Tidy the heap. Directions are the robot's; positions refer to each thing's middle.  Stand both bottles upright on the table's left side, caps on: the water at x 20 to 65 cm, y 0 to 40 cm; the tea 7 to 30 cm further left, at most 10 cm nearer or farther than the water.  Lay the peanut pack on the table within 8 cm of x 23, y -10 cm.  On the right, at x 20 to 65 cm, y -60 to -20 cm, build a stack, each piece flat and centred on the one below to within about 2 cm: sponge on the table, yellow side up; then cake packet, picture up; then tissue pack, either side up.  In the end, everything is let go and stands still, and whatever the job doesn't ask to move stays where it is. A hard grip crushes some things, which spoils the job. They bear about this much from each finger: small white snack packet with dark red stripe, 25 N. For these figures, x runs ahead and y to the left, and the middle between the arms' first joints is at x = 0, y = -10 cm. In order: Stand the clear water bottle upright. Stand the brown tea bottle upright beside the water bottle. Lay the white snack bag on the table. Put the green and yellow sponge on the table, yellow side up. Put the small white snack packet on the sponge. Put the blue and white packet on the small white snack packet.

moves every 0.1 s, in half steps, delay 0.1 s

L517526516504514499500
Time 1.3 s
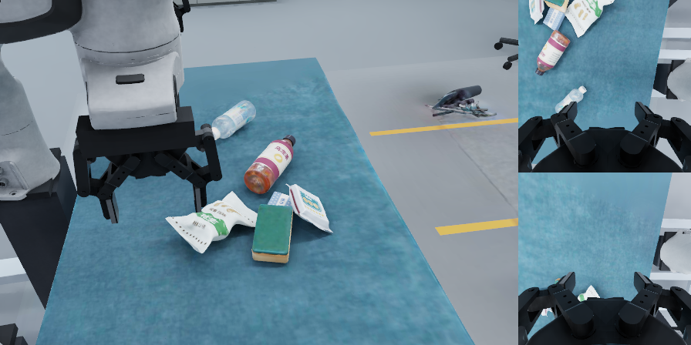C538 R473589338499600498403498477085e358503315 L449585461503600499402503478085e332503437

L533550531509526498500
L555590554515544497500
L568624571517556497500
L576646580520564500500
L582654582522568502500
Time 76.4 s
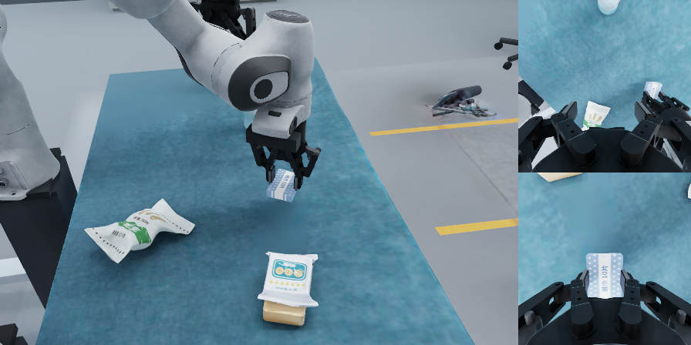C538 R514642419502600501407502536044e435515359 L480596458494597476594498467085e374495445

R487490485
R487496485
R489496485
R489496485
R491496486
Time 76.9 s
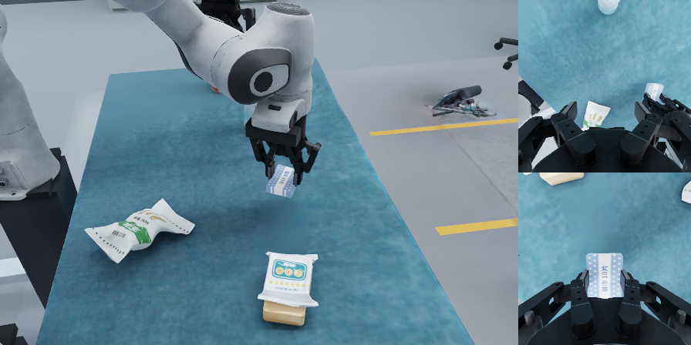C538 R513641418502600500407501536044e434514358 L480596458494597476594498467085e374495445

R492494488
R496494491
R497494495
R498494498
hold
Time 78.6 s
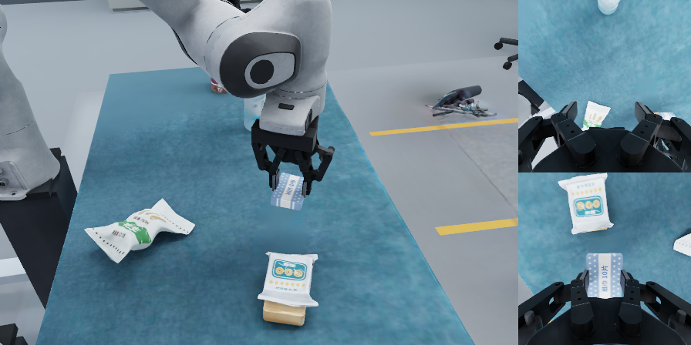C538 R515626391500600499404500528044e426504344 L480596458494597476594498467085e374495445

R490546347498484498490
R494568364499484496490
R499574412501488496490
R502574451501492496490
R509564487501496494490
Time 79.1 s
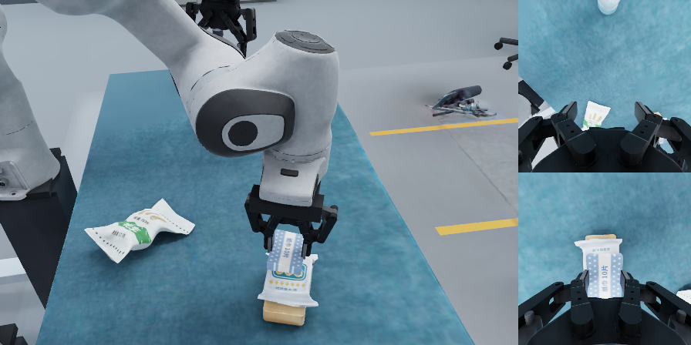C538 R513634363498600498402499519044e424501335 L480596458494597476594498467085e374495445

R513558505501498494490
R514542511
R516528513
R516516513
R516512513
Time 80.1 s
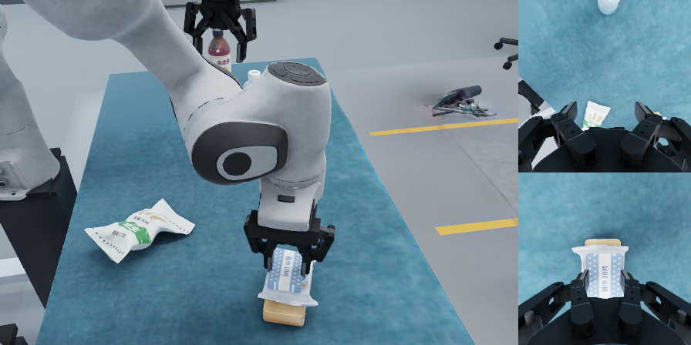C538 R513641362501600498402501517044e428503337 L480596458494597476594498467085e374495445

R506504501
R506500501
R504500501
hold
hold
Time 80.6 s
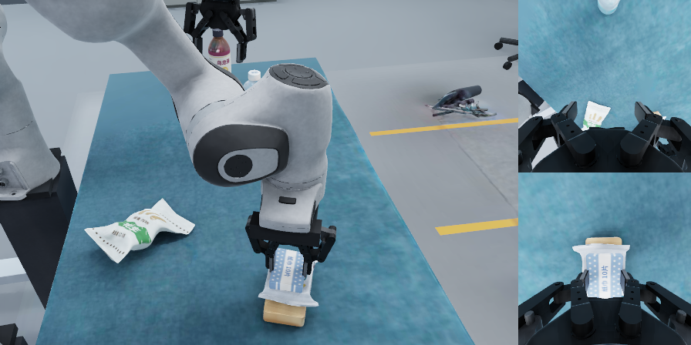C538 R514642363501600498402501518044e429503338 L480596458494597476594498467085e374495445

hold
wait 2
R500498500500500500528
R500496500500500500528
R500496500500500500528
R500496500500500500521
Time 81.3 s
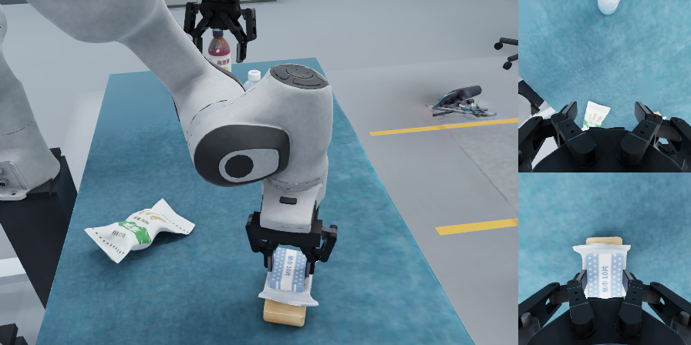C538 R514642363501600498402501518056e429503338 L480596458494597476594498467085e374495445

R498462498500500500512
R498430498
R496390477500500502513
R493358454500500502513
R491350423500500502510
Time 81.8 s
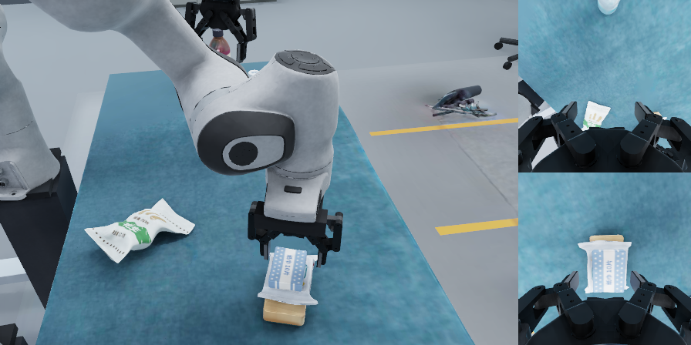C538 R516635363501600499402501518080e426502336 L480596458494597476594498467085e374495445

R487352400
R484384407
R480416425
R478452455494498501500
R478478477494496501500
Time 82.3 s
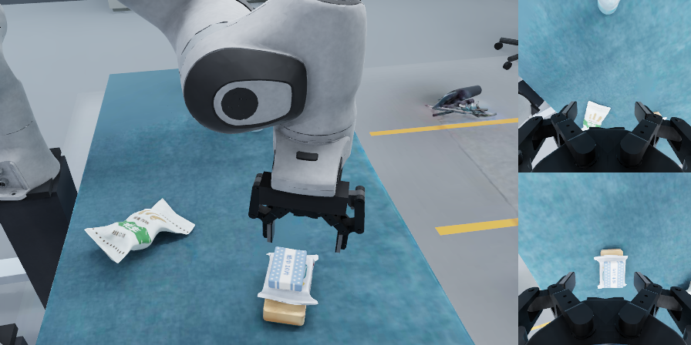C538 R517613350502600501402501519085e413497326 L480596458494597476594498467085e374495445

R478492487493496503500
R478498489493498503500
R478496489495498503500
R478496489495498503500
R481496492
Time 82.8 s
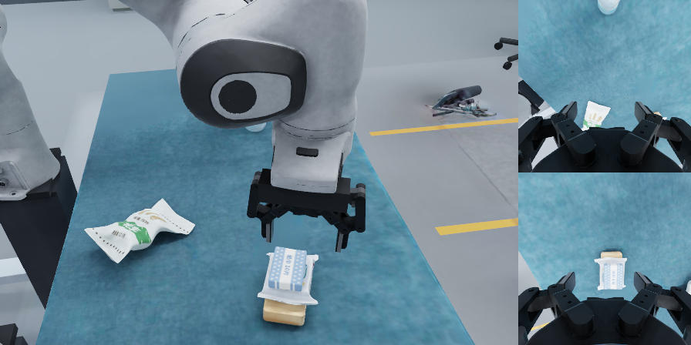C538 R517612348501600500402501518085e412496325 L480596458494597476594498467085e374495445

R485494495
R488494498
R492496498
R496498499
hold
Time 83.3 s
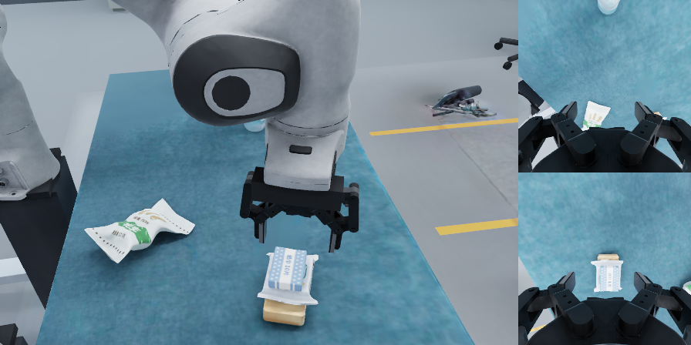C538 R515611348500600499401501517085e410496324 L480596458494597476594498467085e374495445

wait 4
R504502501
R504502501
R504502501
R504502501
R504502501
hold
R504502501
hold
hold
R504500501
R504500501
R504498501
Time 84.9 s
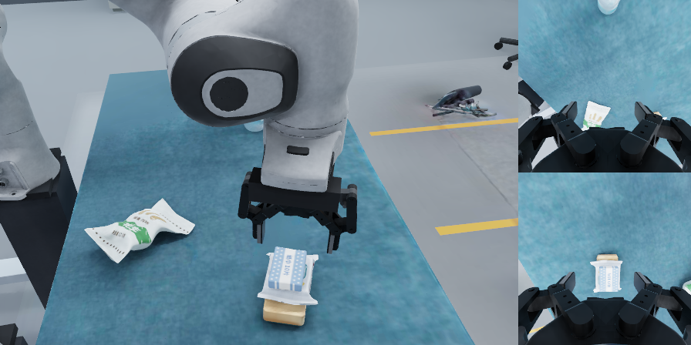C538 R514612348500600499402500518085e410496324 L480596458494597476594498467085e374495445

R504498501
R504498501
R504498501
hold
hold
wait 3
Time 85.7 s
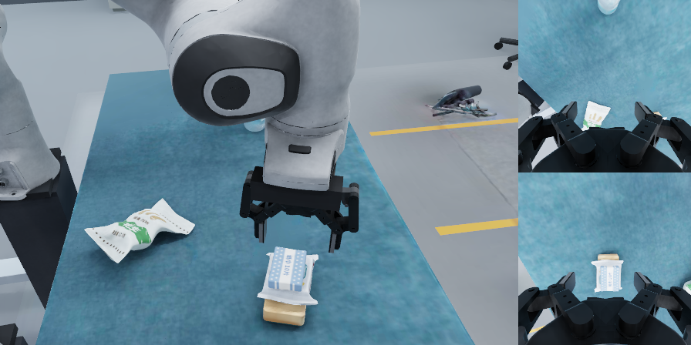C538 R515611348500600499402501518085e410496324 L480596458494597476594498467085e374495445

hold
hold
hold
hold
hold
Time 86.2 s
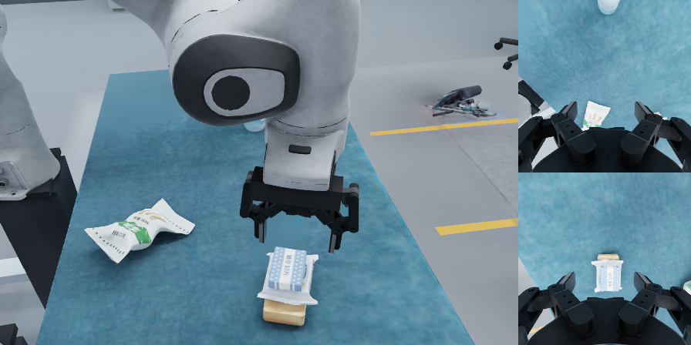C538 R515611348500600499402501518085e410496324 L480596458494597476594498467085e374495445

done
